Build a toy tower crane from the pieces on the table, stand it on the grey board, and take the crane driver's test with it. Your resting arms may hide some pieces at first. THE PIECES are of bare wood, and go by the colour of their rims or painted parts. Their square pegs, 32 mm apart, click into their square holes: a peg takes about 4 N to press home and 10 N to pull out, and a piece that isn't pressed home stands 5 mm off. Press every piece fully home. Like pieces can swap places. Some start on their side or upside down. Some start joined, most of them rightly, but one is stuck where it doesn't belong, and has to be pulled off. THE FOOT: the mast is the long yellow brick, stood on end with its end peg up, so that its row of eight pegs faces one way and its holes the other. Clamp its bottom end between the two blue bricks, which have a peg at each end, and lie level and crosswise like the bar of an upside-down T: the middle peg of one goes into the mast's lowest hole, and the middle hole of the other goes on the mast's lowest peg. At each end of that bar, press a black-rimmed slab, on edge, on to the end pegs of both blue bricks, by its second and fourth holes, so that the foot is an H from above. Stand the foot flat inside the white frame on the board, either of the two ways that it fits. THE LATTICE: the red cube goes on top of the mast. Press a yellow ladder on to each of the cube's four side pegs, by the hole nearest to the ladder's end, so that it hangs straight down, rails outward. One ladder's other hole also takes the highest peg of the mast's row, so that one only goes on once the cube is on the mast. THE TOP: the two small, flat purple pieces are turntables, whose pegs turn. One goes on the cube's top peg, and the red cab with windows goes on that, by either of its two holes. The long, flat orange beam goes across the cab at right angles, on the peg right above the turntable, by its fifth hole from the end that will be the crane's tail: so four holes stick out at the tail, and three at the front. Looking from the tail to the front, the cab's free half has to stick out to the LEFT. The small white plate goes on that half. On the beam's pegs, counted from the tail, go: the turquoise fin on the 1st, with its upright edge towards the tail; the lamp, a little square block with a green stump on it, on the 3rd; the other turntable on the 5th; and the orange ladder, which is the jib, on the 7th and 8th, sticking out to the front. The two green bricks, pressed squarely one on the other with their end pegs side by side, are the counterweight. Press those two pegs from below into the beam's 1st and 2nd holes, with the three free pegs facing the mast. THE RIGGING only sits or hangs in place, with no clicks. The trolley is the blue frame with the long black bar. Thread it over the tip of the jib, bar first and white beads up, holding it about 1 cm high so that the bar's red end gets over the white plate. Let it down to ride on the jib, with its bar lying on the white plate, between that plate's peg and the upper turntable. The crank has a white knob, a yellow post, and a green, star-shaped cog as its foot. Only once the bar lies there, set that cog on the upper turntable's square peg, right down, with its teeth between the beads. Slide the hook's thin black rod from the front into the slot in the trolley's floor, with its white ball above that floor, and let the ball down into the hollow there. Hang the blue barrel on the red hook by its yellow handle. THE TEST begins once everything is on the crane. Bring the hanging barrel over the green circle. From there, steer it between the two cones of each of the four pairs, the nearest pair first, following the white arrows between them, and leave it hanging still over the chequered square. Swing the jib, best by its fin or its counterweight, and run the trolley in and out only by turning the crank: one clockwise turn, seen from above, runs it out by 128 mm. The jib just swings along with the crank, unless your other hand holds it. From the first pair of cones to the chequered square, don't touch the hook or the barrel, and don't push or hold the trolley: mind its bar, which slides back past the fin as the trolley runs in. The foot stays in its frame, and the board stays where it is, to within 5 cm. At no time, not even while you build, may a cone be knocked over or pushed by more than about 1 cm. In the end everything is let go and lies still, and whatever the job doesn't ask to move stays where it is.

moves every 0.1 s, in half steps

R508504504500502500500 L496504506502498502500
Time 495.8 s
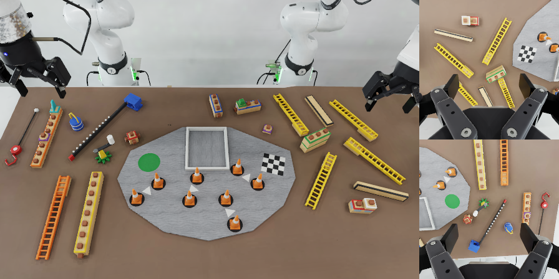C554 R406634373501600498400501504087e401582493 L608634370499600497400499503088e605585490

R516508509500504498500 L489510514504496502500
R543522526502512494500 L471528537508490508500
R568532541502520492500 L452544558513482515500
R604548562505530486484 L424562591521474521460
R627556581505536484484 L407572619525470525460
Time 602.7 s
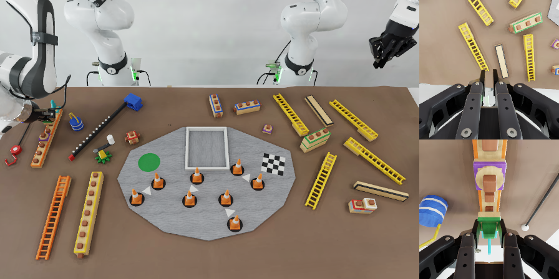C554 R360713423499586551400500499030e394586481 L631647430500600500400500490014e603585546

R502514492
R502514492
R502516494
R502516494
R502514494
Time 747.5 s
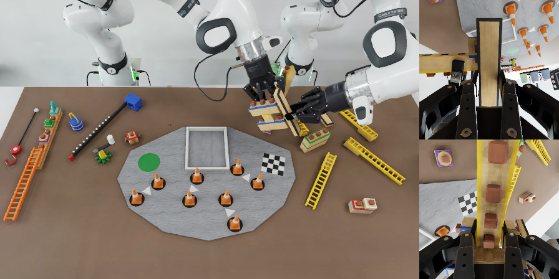C554 R555677408543579456577443473033e425591477 L560663394427567516469489406031e604583497

R552438494490488488490 L464534539499502482490
R554438498492488488490 L464534541503508482490
R554440500492488488490 L464536543509514480490
R554440500492488488490 L464536541513518486490
R554440498492488488490 L464536541516520491490
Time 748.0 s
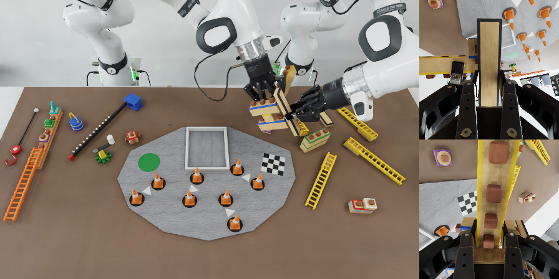C554 R555676408543579456577443473033e425591477 L560663394431571515468489406031e604582499

R552440496492488488490 L464536539518520499490
R550442494492488490490 L465538537522520505490
R550442494492488488490 L465538537520516509490
R552440494492488488490 L467536537518512513490
R552440494490488488490 L467534537511506514490
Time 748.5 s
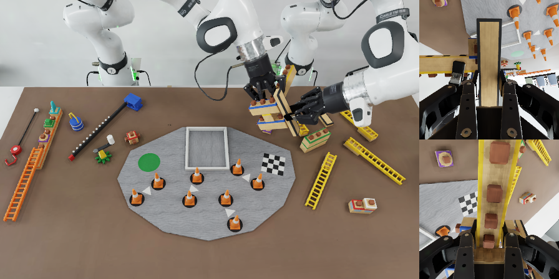C554 R555677409543579456578443473033e425591477 L560664394431569521465493407031e604583495

R552438492490488488490 L467530537505500516490
R552438492490488488490 L466530539502496512490
R552438492491488486490 L466530539498494508490
R552438492491488486490 L466528541494496500490
R554436492491488486490 L466528543492498494490
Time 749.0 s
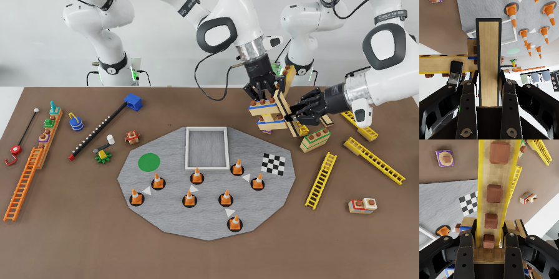C554 R555677409542579456578443473033e425591477 L560664393427567517469491405031e604583496

R554438492491488486490 L466528543496504490490
R552438492491488486490 L464530543500508488490
R552440494492488488490 L464532543506512492490
R552442494492488488490 L464534545510514496490
R552442494492488488490 L464534545510514496490
R552442494492488488490 L464534545510514496490
R552442494492488488490 L464534545510514496490
R552442494492488488490 L464534545510514496490
R552442494492488488490 L464534545510514496490
R552442494492488488490 L464534545510514496490
R550442494492488488490 L464534545510514496490
R550442494492488488490 L464534545510514496490
R550442494492488488490 L464534545510514496490
R550442494492488488490 L464534545510514496490
R552442494492488488490 L464534545510514496490
R552442494492488488490 L464536545510514496490
R552442494492488488490 L464536545512516498490
R552440494492488488490 L464536545516518499490
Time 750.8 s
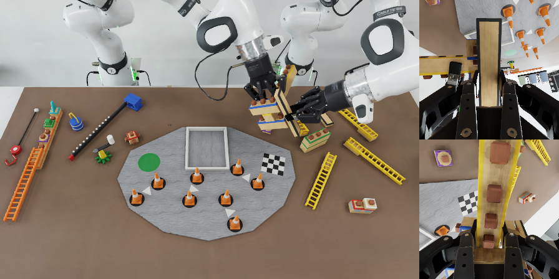C554 R555676409543579456578443473033e425591477 L560663393428568515470489405031e604582498

R552440494492488488490 L464536545516516505490
R552440494492488488490 L464536545514514509490
R552440492490488488490 L464534545510508508490
R552440492491488486490 L464534543504504506490
R552438490491488486490 L464532543502502502490
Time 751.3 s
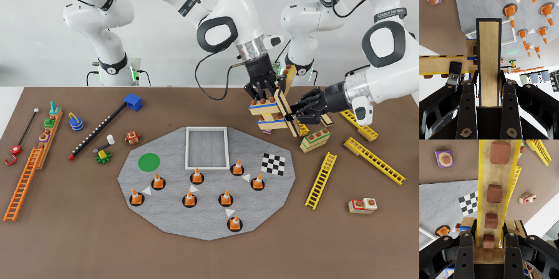C554 R555677409542579456578443473033e425591477 L560664393428567516469490405031e604583497

R552438490491488486490 L464532543498500496490
R552438490491488486490 L464532543498502490490
R552438490491488486490 L464532543499506486490
R552440492491488486490 L464532545503510484490
R552440492491488486490 L464534545509514482490
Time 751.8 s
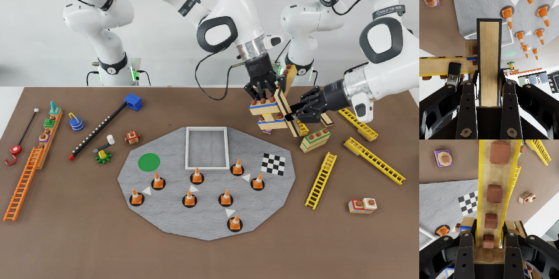C554 R556676409543579456578443473033e425591477 L560663393429570514470488405031e604582499

R552442492490488488490 L464536545513518486490
R552442492490488488490 L464536545516522491490
R552442492490488488490 L464536545520522499490
R552442492490488488490 L464538543522520503490
R550442490490488488490 L464538543520516509490
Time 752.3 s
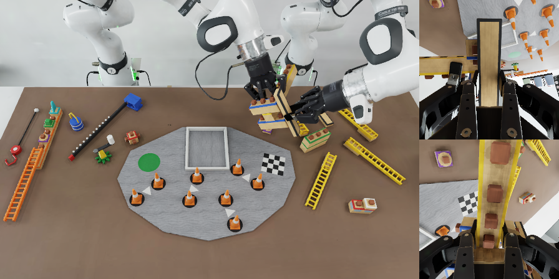C554 R556676409542579456578443473033e425591477 L560663393431570518466491406031e604583497

R552442490491488486490 L466538543518512513490
R552440490491488486490 L468536543511506514490
R552438490491488486490 L466532543507502516490
R552438488491488486490 L466530543504498512490
R552438488491488486490 L466530545500496506490
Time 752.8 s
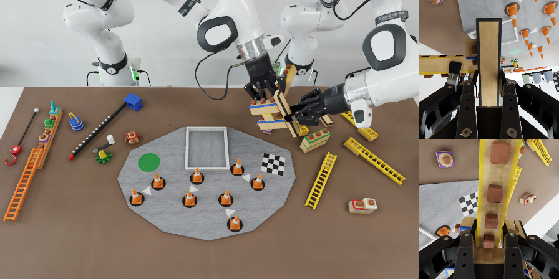C554 R555677409542579456578444473033e425591477 L560664393428567519467491406032e604583495

R552438488491488486490 L466530545496496500490
R552438488491488486490 L466530545494498494490
R552438490491488486490 L466530545498504490490
R552438490491488486490 L466530547502510488490
R552440490491488486490 L466532547506512492490
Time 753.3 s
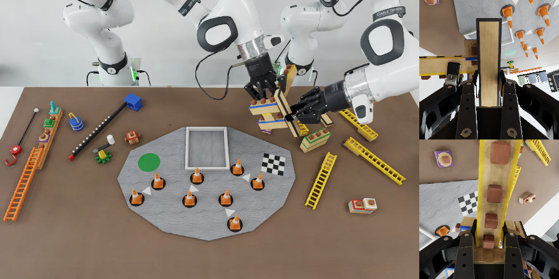C554 R556676409542579456578443473033e425591477 L560664393428568514470488405031e604582498

R552442490491488486490 L466536547510516494490
R552442490491488486490 L466536547510514496490
R552442490491488486490 L466536547510514496490
R552442490491488486490 L466536547510514496490
R552442490491488486490 L466536547510514496490
R552442490491488486490 L466536547510514496490
R552442490491488486490 L466536547510514496490
R552442490491488486490 L466536547510514496490
R552442490491488486490 L466536547510514496490
R552442490491488486490 L466536547510514496490
R552442490491488486490 L466536547510514496490
R544452494491488486490 L476526541510514496490
R536464495491488486490 L487516536510514496490
R526474497491488486490 L497508530510514496490
R518486499490488488490 L505500524510514496490
R508496500492490490490 L511494518510512496490
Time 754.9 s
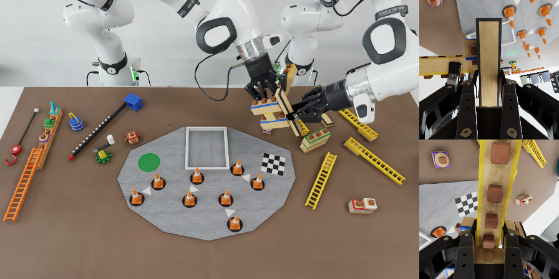C554 R557676409546577456577441476033e425591477 L561663393429569516468489406032e604582497

R498508502494494492490 L518490513510510498490
R496508502496496494490 L516492511508508498490
R492510500 L514496513508508496490
R482518493 L518498511506506496490
R478522491 L518498511504504494490
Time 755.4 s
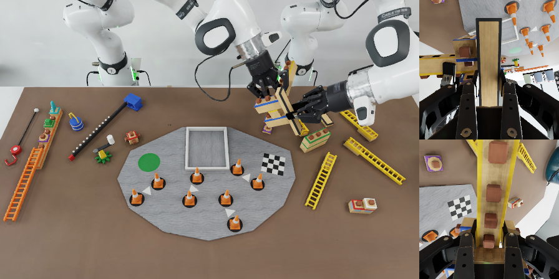C554 R559674410551574457575437480033e425591477 L561662393429567520466491407032e605583495

R476522491 L520498513504504494490
R478522493 L520496513504504494490
R484516495 L520498511504502494490
R490508500 L518498507
R494500500 L514500507
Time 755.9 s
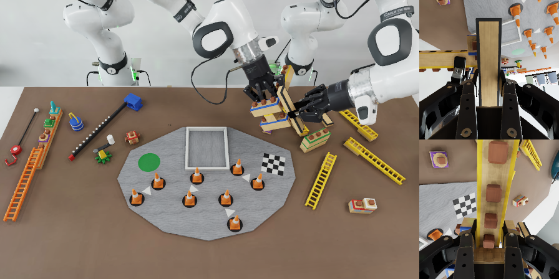C554 R556677409549575456576438479033e425591477 L562661394430568522464494407032e605583495

R498496500 L508500504
R500496502
hold
hold
hold
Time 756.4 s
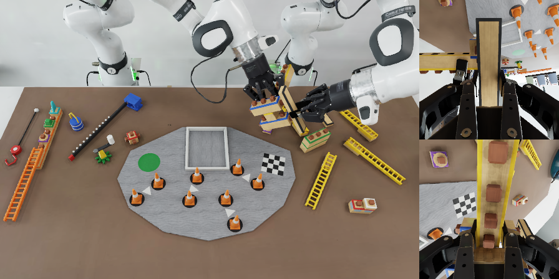C554 R556676409549575456576438479033e424591477 L563661395431568522464494407032e605583495

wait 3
R504500498 L498500502
R504498498 L496502502
R506498498 L496504502
R508496498 L496504502
R508496496 L496506502
R510494496 L496506502
R510494496 L496506502
R510494494 L496508502
R510494494 L496508502
R510494494 L496506502
R508494496 L498504500
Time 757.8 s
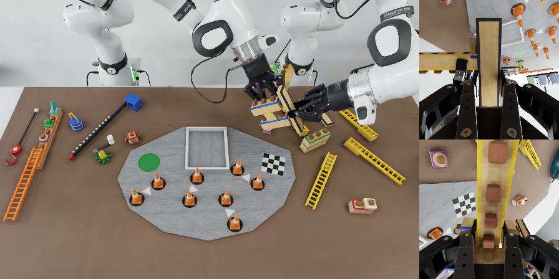C554 R556676409549575456575438479033e424591477 L562662395431568523464495407032e605583495

R508496496 L498504498
R508498496 L498504498
R506500498
R506502498
R506502500
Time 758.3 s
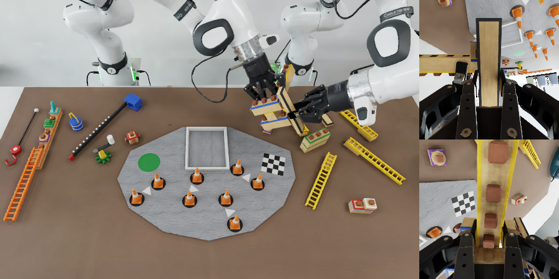C554 R557675409549575455576438479033e424591477 L562663395431569522464494407032e605583495

R506502500 L496498502
R506502500 L496498502
R506502500 L496498502
R506502500 L496498504
R506502500 L496498504
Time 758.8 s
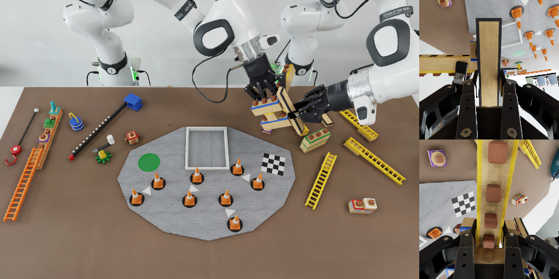C554 R557676409549575456576438479033e425591477 L562663395431569522465494407032e605583495

R506500500 L496498502
R504500500 L496498502
L496498502
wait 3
L502498500500500500490
L506498498498500496490
L508496500
